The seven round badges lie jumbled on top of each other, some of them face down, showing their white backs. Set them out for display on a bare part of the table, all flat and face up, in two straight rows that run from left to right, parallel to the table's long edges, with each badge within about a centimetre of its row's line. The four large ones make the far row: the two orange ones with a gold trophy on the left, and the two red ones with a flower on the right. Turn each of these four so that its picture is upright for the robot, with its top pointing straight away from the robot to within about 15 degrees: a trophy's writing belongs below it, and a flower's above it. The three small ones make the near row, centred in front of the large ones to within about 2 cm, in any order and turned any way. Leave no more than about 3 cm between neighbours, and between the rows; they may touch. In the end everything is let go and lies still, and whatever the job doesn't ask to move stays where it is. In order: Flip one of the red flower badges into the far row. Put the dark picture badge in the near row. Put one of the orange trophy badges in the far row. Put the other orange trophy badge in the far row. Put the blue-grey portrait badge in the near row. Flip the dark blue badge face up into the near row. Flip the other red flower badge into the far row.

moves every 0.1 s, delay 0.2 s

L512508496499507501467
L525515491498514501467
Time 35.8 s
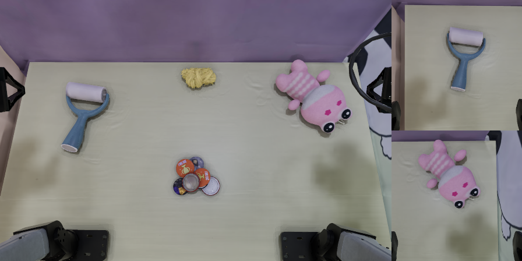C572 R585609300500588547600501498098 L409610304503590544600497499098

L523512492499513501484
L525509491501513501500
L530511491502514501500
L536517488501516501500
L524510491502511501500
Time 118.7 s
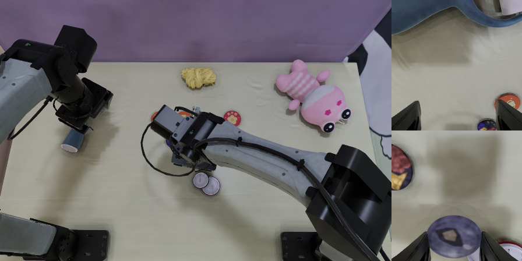C572 R495677285491599505598509481043 L438658308500600499550501586064

R499498501
R499498501
R498498501
R498498501
R498498501
R498498501
R498498501
R498498501
R498498501
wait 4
R508494511
R517489521500500499500
R525491529500500498500
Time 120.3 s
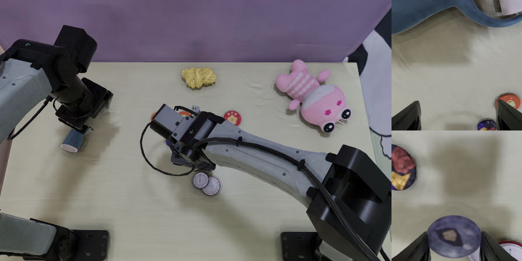C572 R495676285491599506598510481043 L438658308500600499550501586064

R530497534
R523503524
R523509519499497497500
R523512516498497497500
R520513513498498497500
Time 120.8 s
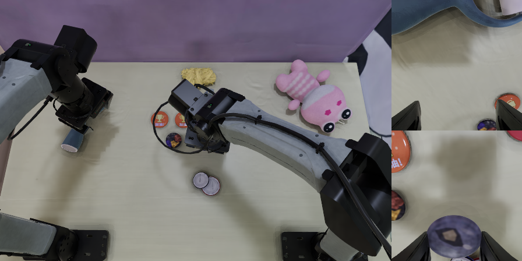C572 R503673296492599506597509479043 L438658308500600499550501586064

R519519509498498496500
R517523504497498496500
R517526503497498496500
R518530498495499494500
R516532493493499493500
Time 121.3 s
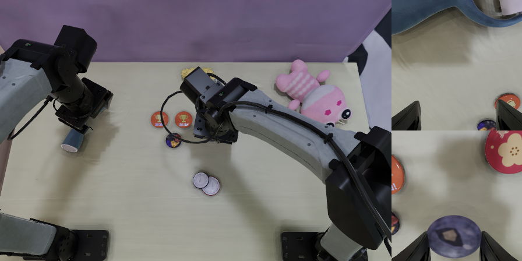C572 R508673302492599508598510480043 L438658308500600499550501586064

R514533491493499493500
R514533491493500493500
R514532491493500493500
R514532490492500493500
R515532490492500493500
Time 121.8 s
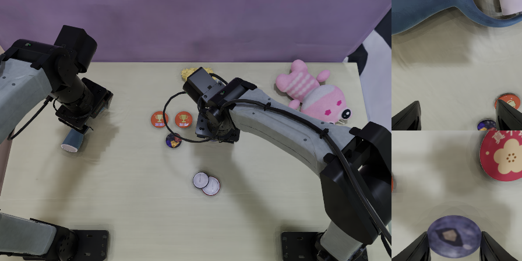C572 R509676302493600507598508481043 L438658308500600499550501586064

R514529491493500494500
R513526492494500494500
R513524492494500495500
R513524492494500495500
R513524492494500495500
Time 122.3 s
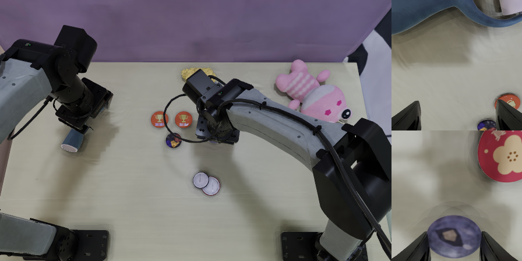C572 R510679302495600505598506481043 L438658308500600499550501586064

R513524492494500495500
R510520493495500496500
R505511495498500498500
R501503499
hold
hold
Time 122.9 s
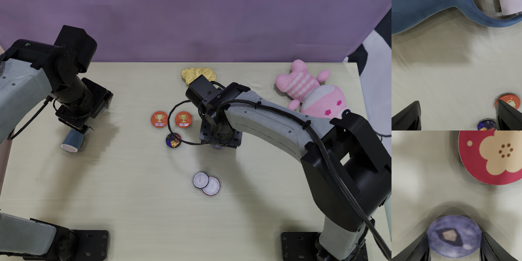C572 R513685300499600500598501481043 L438658308500600499550501586064

hold
R500500500500500500514
R500500500500500500513
R500500500500500500507
hold
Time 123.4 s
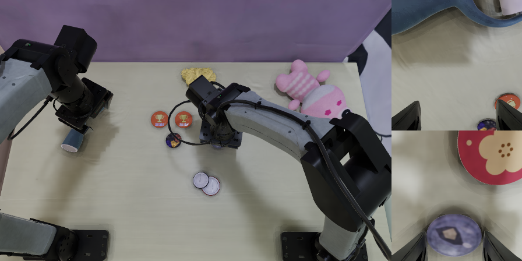C572 R513685299499600500598501481052 L438658308500600499550501586064

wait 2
R498493501502500501500
R497487503503500503500
R496479505505500504500
R494472506507500506500
R490466501505492503500
R487464494503484499500
R481467485501478497500
R471468481502474497500
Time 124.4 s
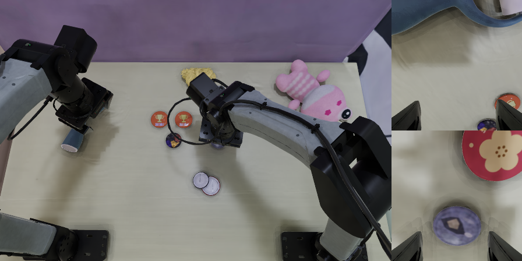C572 R513681299498600501599502483056 L438658308500600499550501586064

R471473476502473497500
R472478476502473496500
R477485476500474496500
R478489477499473495500
R481496478498474495500
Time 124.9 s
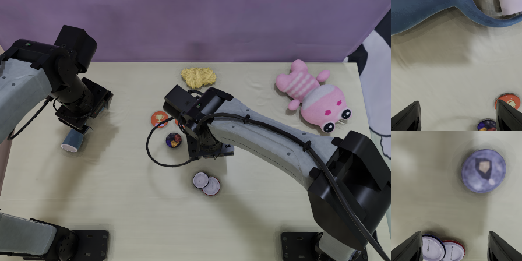C572 R506673288506600496599495515056 L438658308500600499550501586064

R482498481498475495500
R486497488499481497500
R488498492499482498500
R490498493498483498500
R490499492498484498500
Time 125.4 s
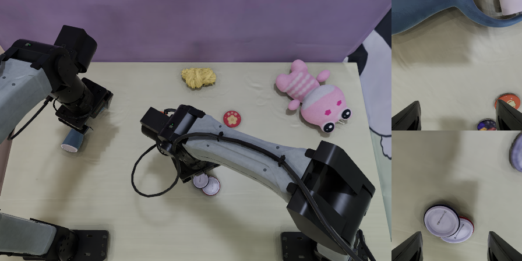C572 R501673278514599492590491543056 L438658308500600499550501586064

R489499493499486499500
R490499495499486499500
R491500495498486499500
R492501495497485499500
R492501495497485499500
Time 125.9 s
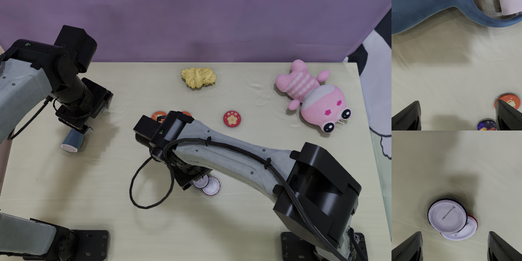C572 R500675275519598489581490558056 L438658308500600499550501586064

R492499497499488500500
R491496498500492501500
R492495499501495501500
R492495500501497501500
R492495500501497501500
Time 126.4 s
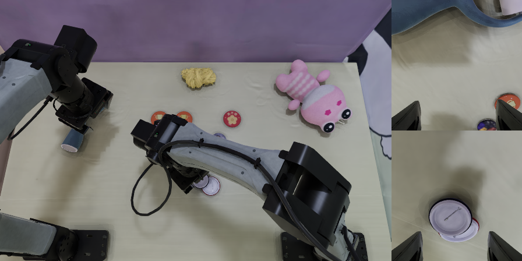C572 R500677274522597488573492567056 L438658308500600499550501586064

R492495500
R494496499
R497498500
hold
hold
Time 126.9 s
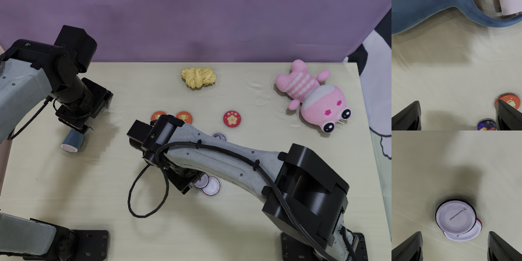C572 R498676274522597489572492569056 L438658308500600499550501586064

hold
hold
R503507499499496499500
R505512498498492499500
R506513497498491499500
R508515495497494497500
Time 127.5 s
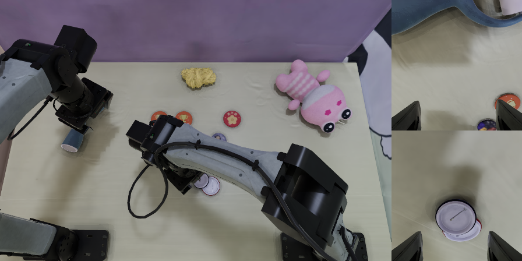C572 R498676274522597489570492571056 L438658308500600499550501586064

R510516494497496496500
R510517494497498495500
R510515494497499495500
R509514495498500496500
R509514495498500496500
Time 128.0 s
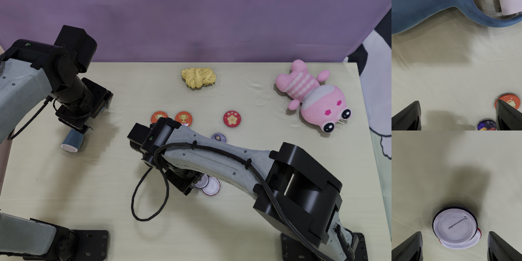C572 R499680274524596488566492575056 L438658308500600499550501586064

R509513494498500496500
R509512495498500496500
R508509495498500497500
R507507496
R507506496
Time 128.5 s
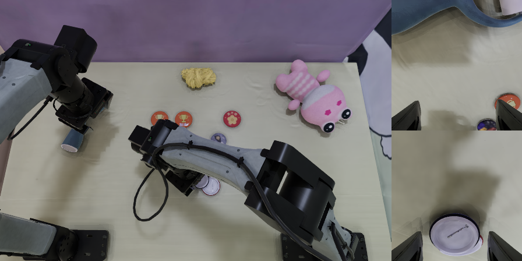C572 R499682273527595487565492575056 L438658308500600499550501586064

R506506496
R507506496
R505505497
R503503498
R501501499
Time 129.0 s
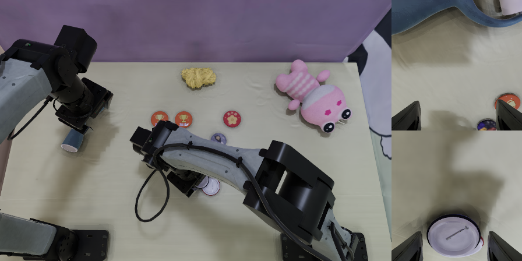C572 R501683272529595486565491575056 L438658308500600499550501586064

hold
hold
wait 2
R500500499500500500495
R500500499500500500495
R500500500500500500490
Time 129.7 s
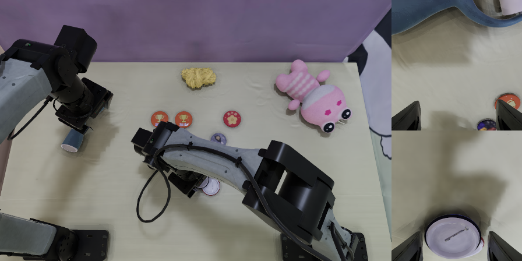C572 R501684272529595486565491575055 L438658308500600499550501586064

R499500500500500500490
R499500500500500500490
R499500500500500500491
R499500500500500500492
R499500500500500500495
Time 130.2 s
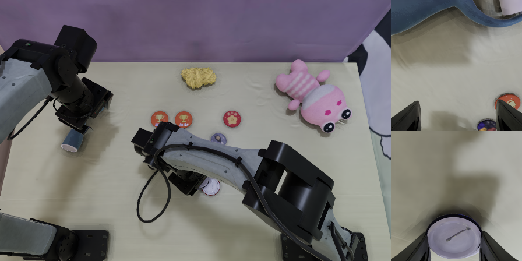C572 R501684272529595486565491576043 L438658308500600499550501586064

R499500500500500500505
R497493501501500503500 L506499497500504495509
R494486503503500505500 L511497495500508489509
R493477504504500507500 L518495490500511484505
R490468505505500510500 L522494487500512481500
